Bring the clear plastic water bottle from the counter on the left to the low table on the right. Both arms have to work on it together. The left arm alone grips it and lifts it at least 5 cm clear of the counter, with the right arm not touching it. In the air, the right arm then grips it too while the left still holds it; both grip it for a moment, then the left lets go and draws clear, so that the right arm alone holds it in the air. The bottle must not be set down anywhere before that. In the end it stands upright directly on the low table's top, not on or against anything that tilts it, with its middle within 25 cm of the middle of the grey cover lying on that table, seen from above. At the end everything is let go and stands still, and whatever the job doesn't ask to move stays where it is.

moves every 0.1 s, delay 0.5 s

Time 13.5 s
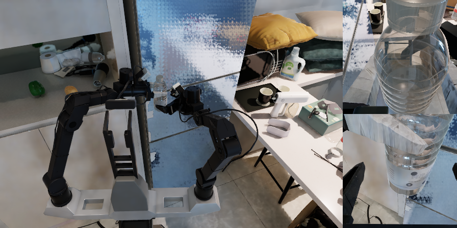C542 R490681473426523563565500576101 L493669477594517528529499404062

R494502504
R494503504
R494502504
R495502505
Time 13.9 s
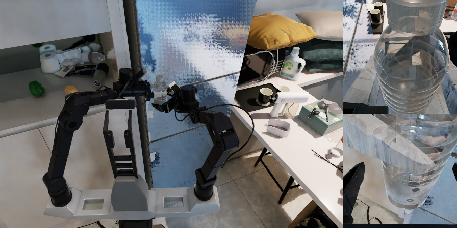C542 R486682476426523563565500576101 L493669477594517528529499404062

R497502503500500500460
R499501501500500500460
R499501500499500500460
R500501499499500500460
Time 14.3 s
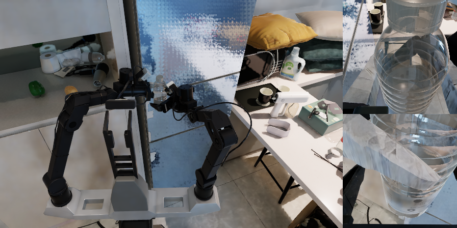C542 R484683478426523563565500576101 L493669477594517528529499404062

R500500500500500500460
R500500500500500500460
R500501500499500500460
hold
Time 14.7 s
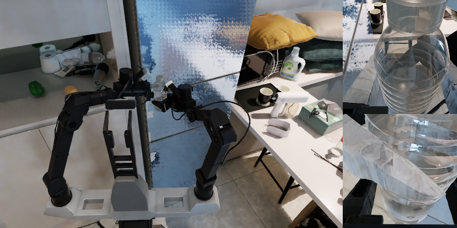C542 R484683479426523563565500576063 L493669477594517528529499404062

hold
hold
hold
L500501500500500500540
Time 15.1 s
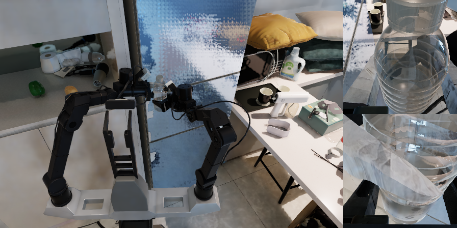C542 R484683479426523563565500576062 L493669477594517528529500404061

L500500500500500500540
L500501500500500500534
L500503500500500500514
R500498500 L501503500
R500498499 L500504500
R500498500 L500504500
L500504500
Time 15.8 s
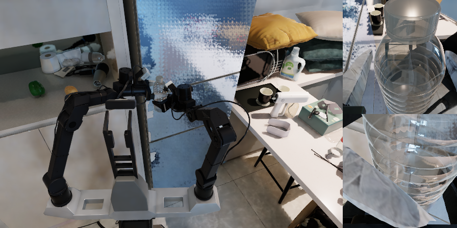C542 R483684479426524563565500576062 L493668477594516529529500404099

L496502498
L491501497
R506499501501502501490 L481498494
R511500502501504501490 L471496493
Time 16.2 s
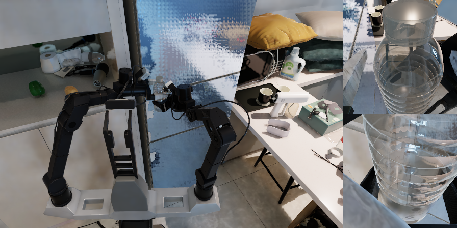C542 R483684479426524563565500576062 L493668477595515529529500404101

R524504504500509500490 L470496494
R535507506499512500490 L473496494
R538506507500513500490 L477499495
R538506506500514500490 L478500495
R539507505500514500490 L478499495
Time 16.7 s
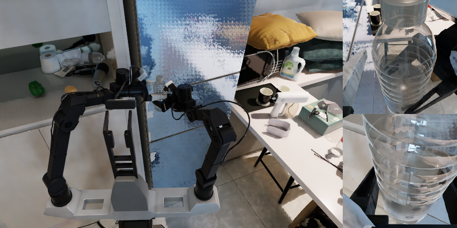C542 R484683480426523564565500576062 L488668475595516528528500404101

R540507505500514499490 L478498495
R540507505500514499490 L483499496
R540508504500514500490 L488501498
R539508504500514500490 L491502498
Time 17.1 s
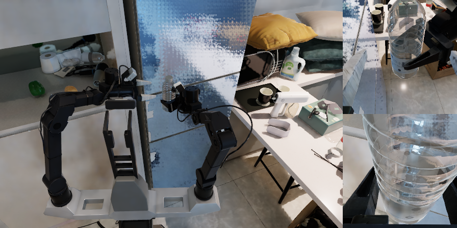C542 R497685482438523575577501564062 L477665472595516528528500404101

R539509503499514500490 L494502500
R540509503500514500490 L497502500
R540509502500514500490 L499503501
R540511501499513500490 L499503501
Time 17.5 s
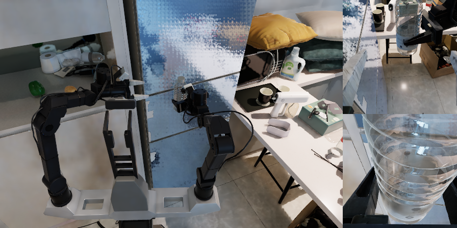C542 R512687485452522585587500549062 L471664470595515528528501404101

R540511500499513500490 L499502501
R539511501499514500490 L500502501
R538512500499513500490 L500502501
R539513500499513500490 L500502501
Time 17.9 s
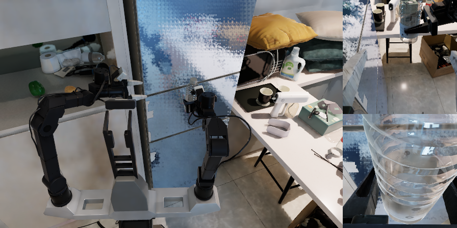C542 R527690486469522592595500532062 L469664470595516528529501404101

R540513499499513500490 L500503501
R539514498499513500490 L500503501
R539514498498513501490 L500503501
R538515497498513501490 L500502501
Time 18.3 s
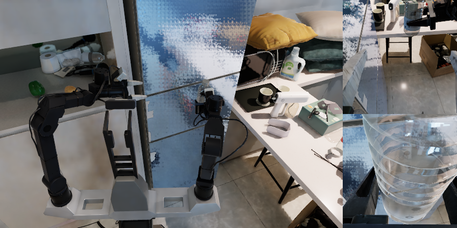C542 R540692487483521596598500517062 L469664470595516528529501404101

R539515497499513501490 L500502501
R539515496499512501490 L499502500
R538516495498512501490
R538516495498513501490
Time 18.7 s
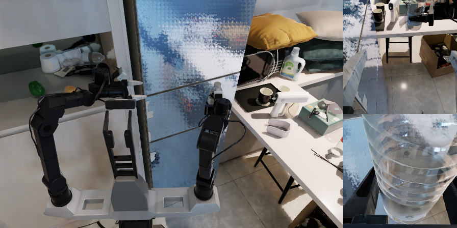C542 R557696487502521598600500498062 L469664470595516528529501404101

R538516495498512501490
R538516494499512501490
R539517494499512501490
R538518493498512501490
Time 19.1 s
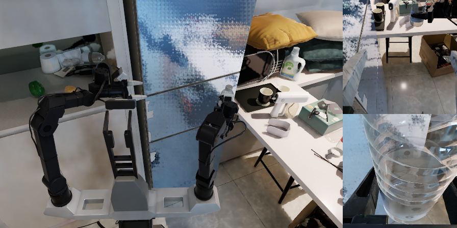C542 R569699486515521597599500485062 L469664470595516528529501404101

R538518493498511501490
R537517493499511501490
R539516493499511501490
R538517493499511501490
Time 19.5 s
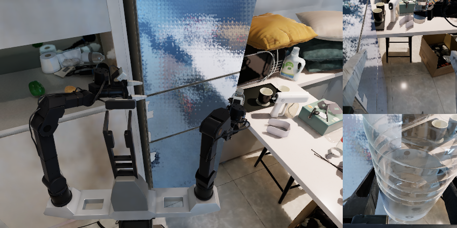C542 R584703485530521593595500470062 L469664470595516528529500404101

R539516493499511501490
R538517493499510501490
R538516493499510501490
R538517494499510501490
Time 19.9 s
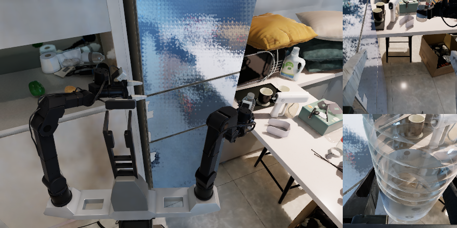C542 R597708482543521588590500456062 L469664470595516528529500404101

R538517494499510500490
R537517494499510500490
R537518494499509501490
R537518494500509501490
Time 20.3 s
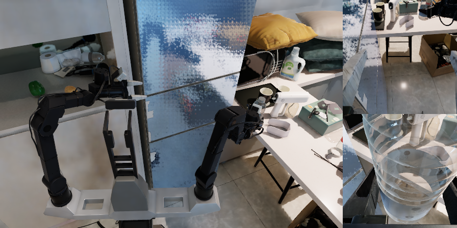C542 R614714480555522580582501443062 L469664470595516528529500404101

R537517493500509501490
R536518494499508501490
R537519494499508500490
R536520494499508500490
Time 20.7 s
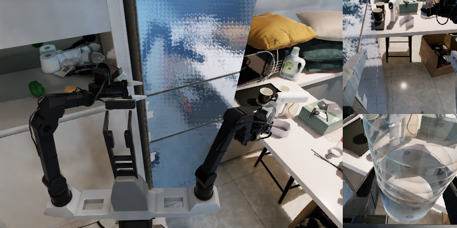C542 R627719479564523573575500434062 L469664470595516528529500404101

R536522494500508501490
R535524495500508501490
R534524495499508501490
R533526495499507501490
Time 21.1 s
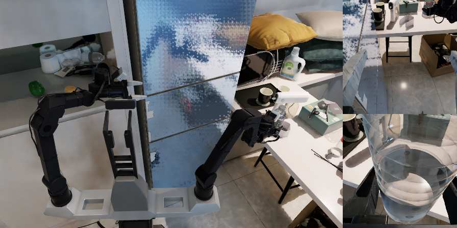C542 R639724477571522567568500427062 L469664470595516528529500404101

R532527495499507501490
R531528494499507501490
R529531495499506501490
R527534495500505501490
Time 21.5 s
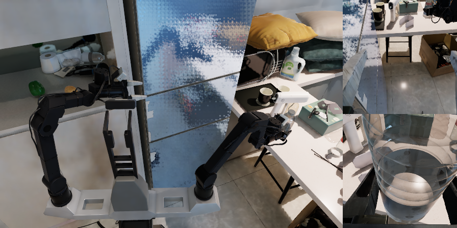C542 R653731476578522559561500420062 L469664470595516528529500404101

R525535495500505502490
R521538495499505502490
R517536496499504501490
R513533497499503501490
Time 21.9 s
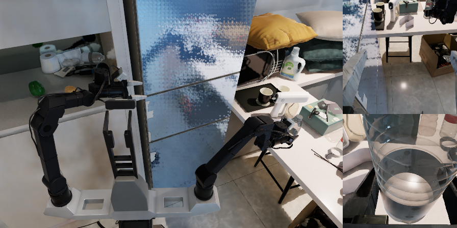C542 R666740475583522552553500415062 L469664470595516528529500404101

R510527496
R507521496
R504516496
R503514497
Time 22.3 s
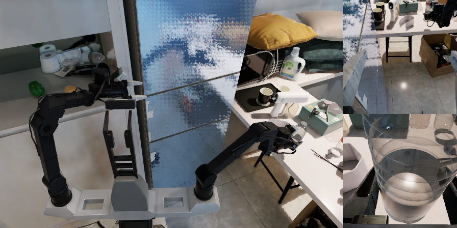C542 R674751475585522548549501413062 L469664470595516528529500404101

R502512498
R502510498
R502509497
R502507497
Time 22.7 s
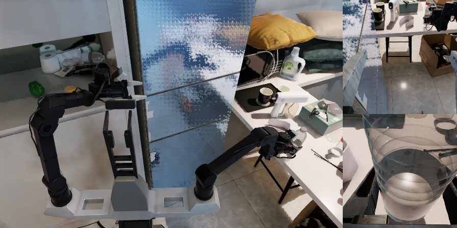C542 R677760474585523546548500412062 L469664470595516528529500404101

R502507497
R501509497
R500507497
R499508497
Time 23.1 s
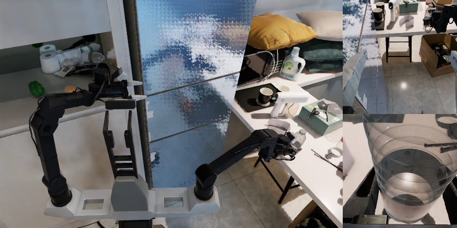C542 R677764474586523546548500412062 L469664470595516528529500404101

R499507497
R499507497
R499507497
R499507497
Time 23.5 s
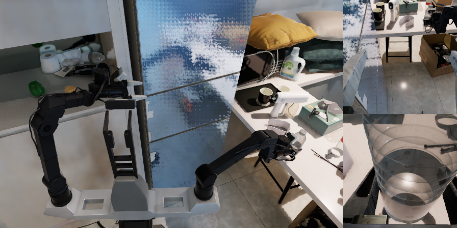C542 R678764475586521547548500412062 L469664470595516528529500404101

R499507497
R500506497
R500505498
R500505498
R499505498
R499505498
R499505498
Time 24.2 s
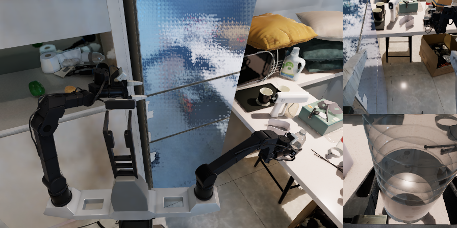C542 R678764475586521547547500412061 L469664470595516528529500404101

R500505498
R500505498
R500505498
R499505498
R499505498499501501540
R499504498499501501540
R499504499500501501534
R500500500500500500513
R500498501
R500497501
R500497500
R500497501
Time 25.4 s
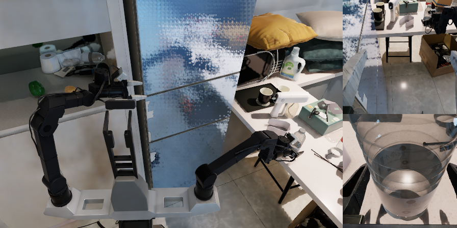C542 R678766474586522546547500412094 L469664470595516528529500404101

R497495498
R493494496
R484490492500500501500
R478484489499500502500
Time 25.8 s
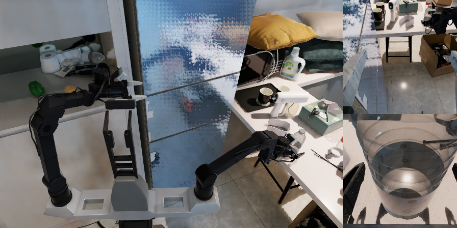C542 R678766474586522545546501411100 L469664470595516528529500404101

R475479487499500502500
R475477487499500502500
R484483492
R484483492499500501500
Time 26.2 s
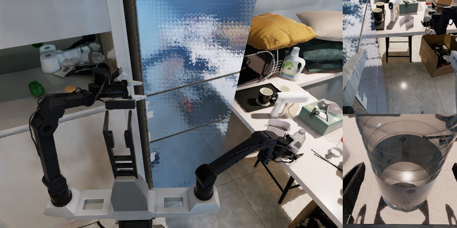C542 R676767472586524545546501411100 L469664470595516528529500404101

R479481490499500502500
R477481489498500503500
R482478490499500502500
R488484493
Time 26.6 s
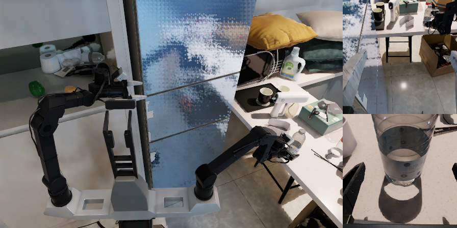C542 R667762467585529544546501411100 L469664470595516528529500404101

R492488496
R496494499
R498497500
R500497501
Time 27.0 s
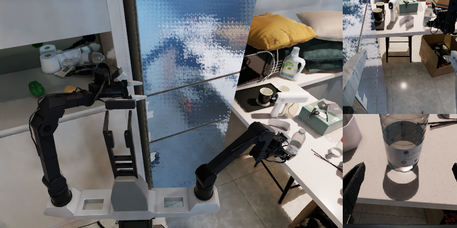C542 R659757464584533543546501411100 L469664470595516528529500404101

R500497501
R500497501
R500497501
R500497501
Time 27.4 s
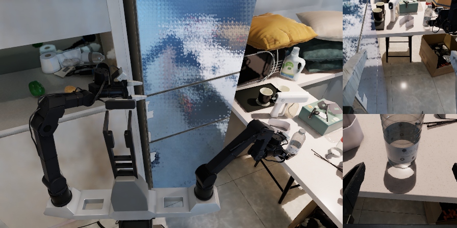C542 R656754462584534543545501411100 L469664470595516528529500404101

R500497501
R500497501
hold
hold
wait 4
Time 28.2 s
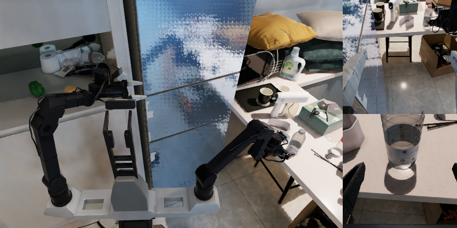C542 R656754462584533543546501411100 L469664470595516528529500404101

hold
hold
hold
hold
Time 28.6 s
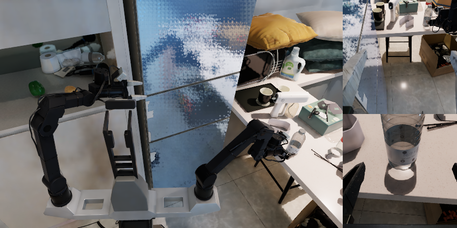C542 R656754462584533543546501411100 L469664470595516528529500404101

hold
hold
hold
hold
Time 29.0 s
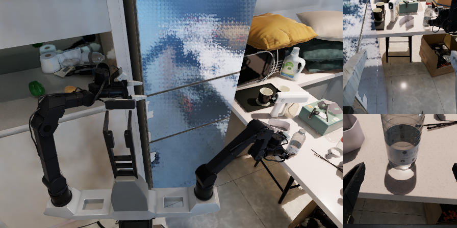C542 R656754462584533543546501411100 L469664470595516528529500404101

done
